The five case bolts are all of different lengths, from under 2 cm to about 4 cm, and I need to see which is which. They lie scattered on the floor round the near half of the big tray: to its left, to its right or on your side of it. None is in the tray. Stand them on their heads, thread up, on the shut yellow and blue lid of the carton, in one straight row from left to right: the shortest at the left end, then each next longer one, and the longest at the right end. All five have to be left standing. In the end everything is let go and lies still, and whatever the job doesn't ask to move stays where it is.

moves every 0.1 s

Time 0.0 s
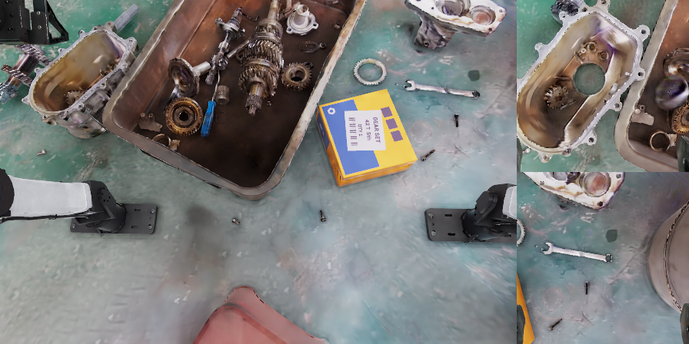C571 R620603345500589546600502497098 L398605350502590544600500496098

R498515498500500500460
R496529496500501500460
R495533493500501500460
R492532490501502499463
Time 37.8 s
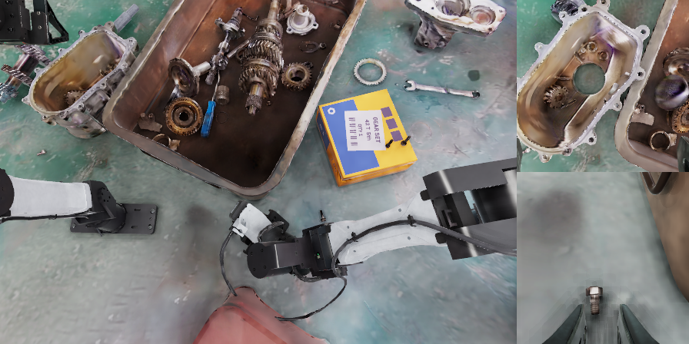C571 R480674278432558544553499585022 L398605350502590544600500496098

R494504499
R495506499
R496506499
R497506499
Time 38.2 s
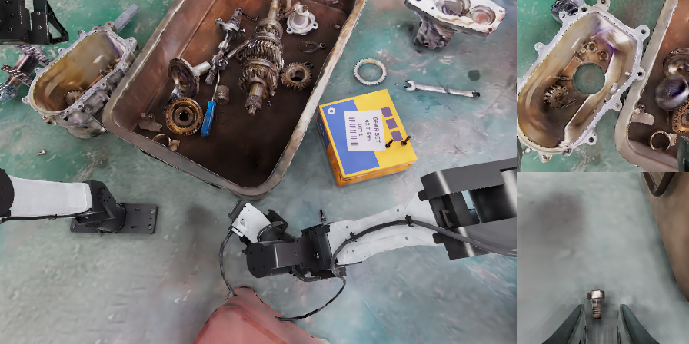C571 R479674278431558544553500585022 L398605350502590544600500496098

R497506499
R497506499
R497506499
R497506499
R499506499
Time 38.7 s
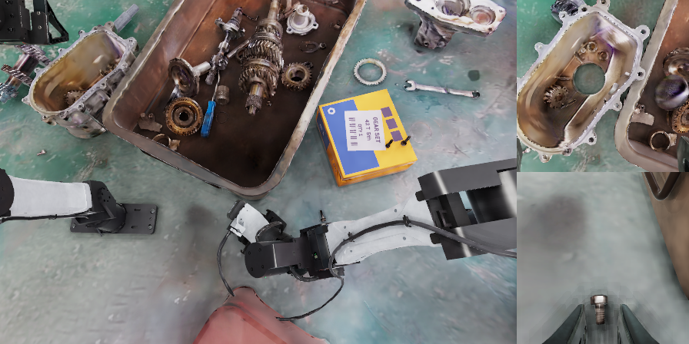C571 R479674278431557544553500584022 L398605350502590544600500496098

R500505499
R501505499
R501505499
R502505500
R502505500
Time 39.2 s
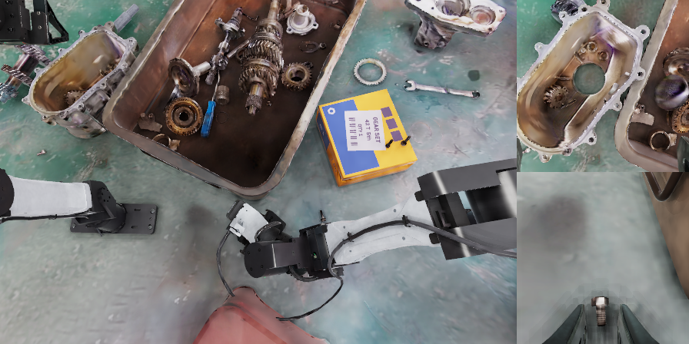C571 R478674278431557544553500584022 L398605350502590544600500496098

R502505500500499498478
R502505500500499498478
R503505501501500498495
R503505501
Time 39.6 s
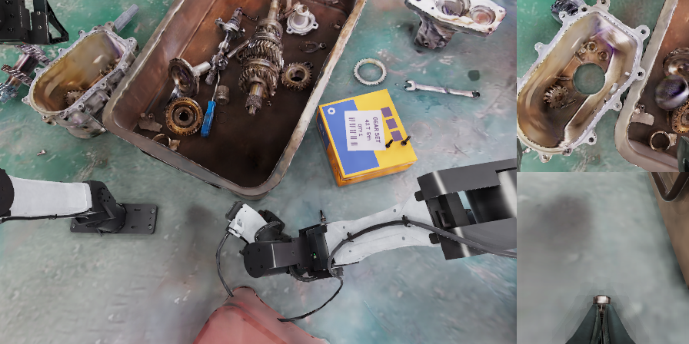C571 R478674278430558542552501585005 L398605350502590544600500496098

R503505502
R503505502
R503496501
R503486501
R503470501502497494496
R504455501503494491496
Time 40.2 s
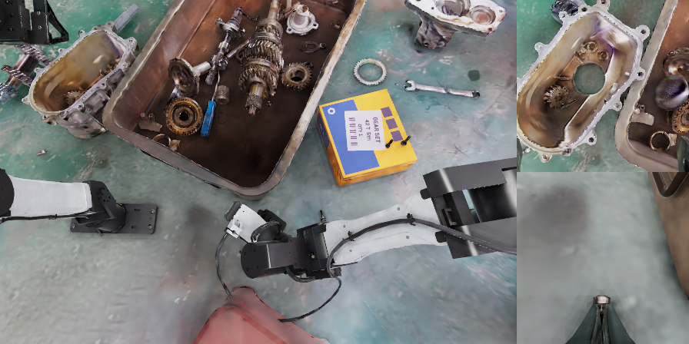C571 R480674278436564543551493586005 L398605350502590544600500496098

R503438501504491491496
R498423500504489495496
R489426498502491504496
R490422498502491505496
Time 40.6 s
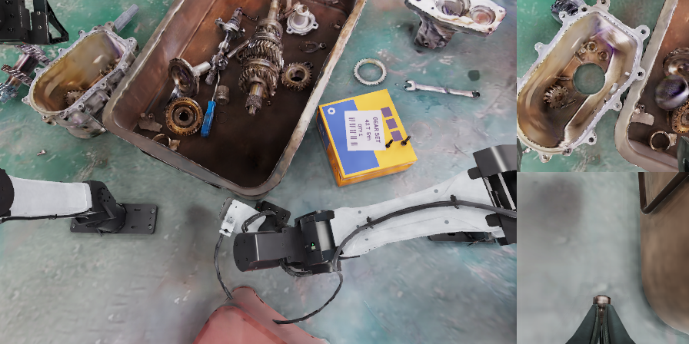C571 R484665279444573540541482590005 L398605350502590544600500496098

R501426500503490499496
R511419502504488495496
R502426501502491503496
R505422502502490503496
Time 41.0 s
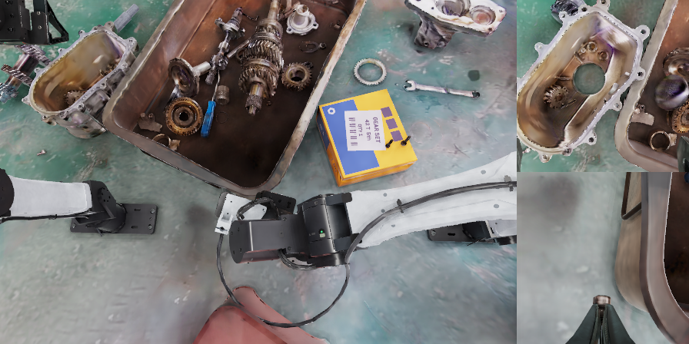C571 R489651280452580536526474593005 L398605350502590544600500496098

R520428505504488496496
R531424509505486493496
R529426511505485497496
R527433512504485498496
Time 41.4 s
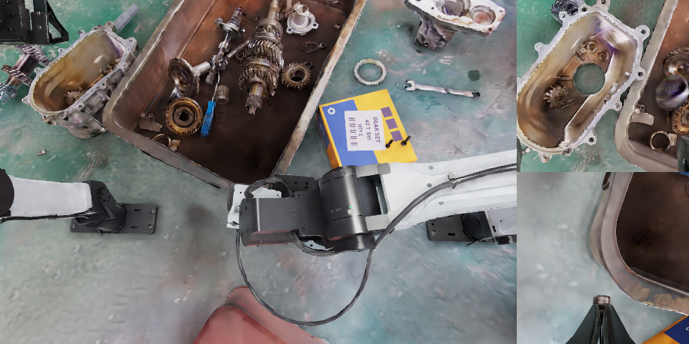C571 R499639282463586534511467594005 L398605350502590544600500496098

R523448511504487499496
R525458513504487497496
R529462516505487496496
R524463515504489498496
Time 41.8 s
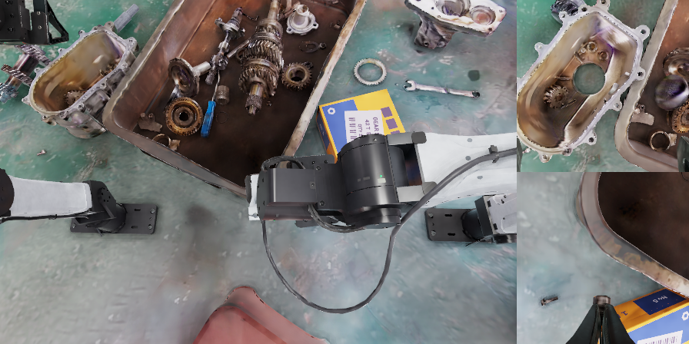C571 R511632288474591533491464593005 L398605350502590544600500496098

R523465518505488498496
R526470522505486496496
R521474518505488498496
R521479521505487496496
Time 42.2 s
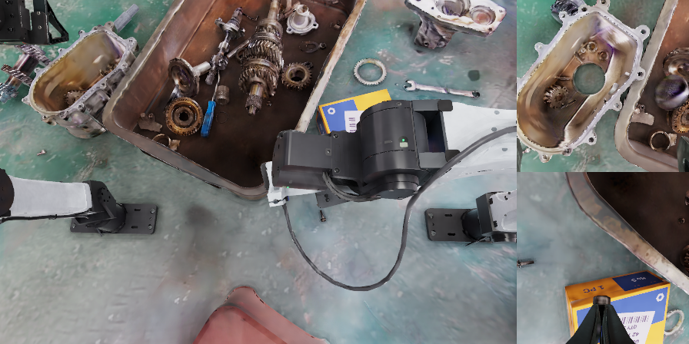C571 R518629294481592533477463590005 L398605350502590544600500496098

R525487523506485492496
R528495528507484488496
R528499528508482486496
R525503526509481485496
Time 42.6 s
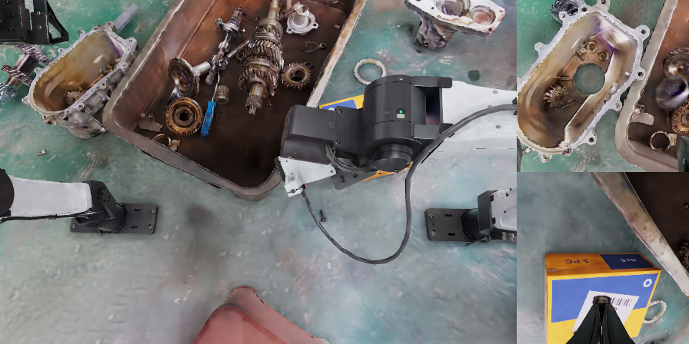C571 R526632303492594534459466585005 L398605350502590544600500496098

R523505526510481484496
R520508524511481483496
R518511523511481483496
R515514522511482481496
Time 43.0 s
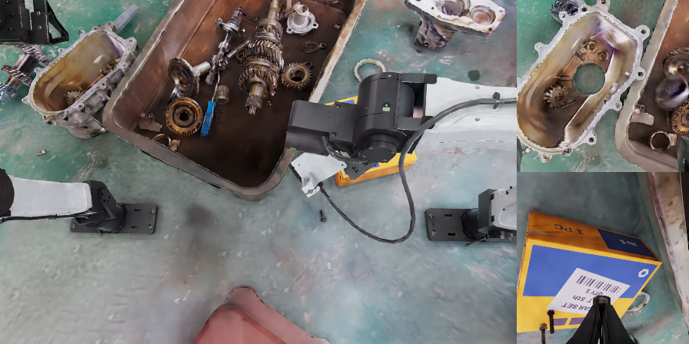C571 R531636308502593538441471575005 L398605350502590544600500496098

R512516521511482481496
R510514518511482481496
R509512516512482481496
R506504513510487488496
